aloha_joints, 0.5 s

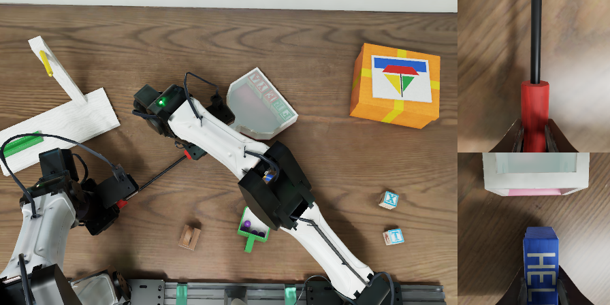R joints 49 149 132 -79 18 103, 354 73 29, 17 -28 -95, -80 -60 3, 18. L joints 21 75 31 -43 13 71, 186 280 33, 13 -18 -97, -77 -63 1, 16. Camera 27 30 892, 33 -1 -95, 1 -100 2
[0.360, 1.301, 0.545, -0.755, 0.232, 1.242, 0.17, 0.850, 2.598, 2.306, -1.372, 0.312, 1.799, 0.18]

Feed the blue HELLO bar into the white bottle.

[0.361, 1.304, 0.551, -0.754, 0.231, 1.241, 0.00, 0.841, 2.604, 2.332, -1.387, 0.350, 1.794, 0.00]
